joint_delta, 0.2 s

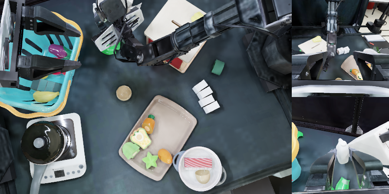R joints -11 31 15 -98 56 134, 269 7 92, 89 31 -33, 32 -95 0, 24. L joints 34 -20 30 -69 49 77, 81 71 320, -27 -88 -38, -96 24 12, 51. Camera -104 3 707, 16 -6 -99, -32 -95 0

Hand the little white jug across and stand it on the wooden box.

R503495503499498498476 L500500500500500500501
